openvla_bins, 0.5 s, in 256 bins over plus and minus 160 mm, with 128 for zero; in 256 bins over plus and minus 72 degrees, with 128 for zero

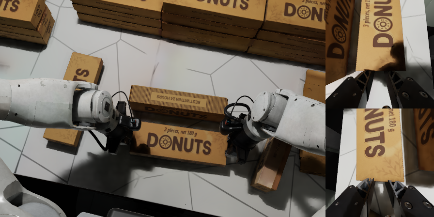R 193 122 1043, -33 46 83, 15 -84 53, 20. L -96 82 1053, 33 36 87, -15 93 -33, 21. Camera 1073, 0 -26 -96

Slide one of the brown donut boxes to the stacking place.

153 122 122 141 127 128 62 103 114 123 137 133 128 64
